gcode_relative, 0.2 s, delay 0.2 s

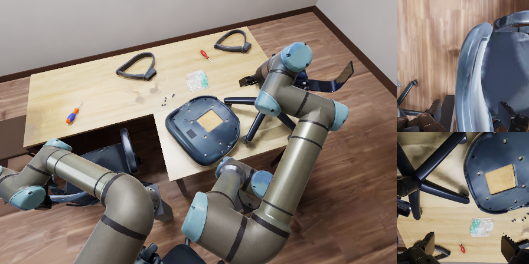R 379 -261 440, 50 9 -86, -20 98 -1, 87. L 37 622 204, 0 -1 -100, 98 21 0, 76. Camera -165 -5 1083, 46 -2 -89, -8 -100 -2

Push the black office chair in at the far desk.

T1 G91 G1 X0.0 Y0.0 Z0.0 A0.0 B0.0 C0.0 S87.6
T2 G91 G1 X0.0 Y-0.9 Z-25.4 A0.0 B0.0 C0.0 S75.8
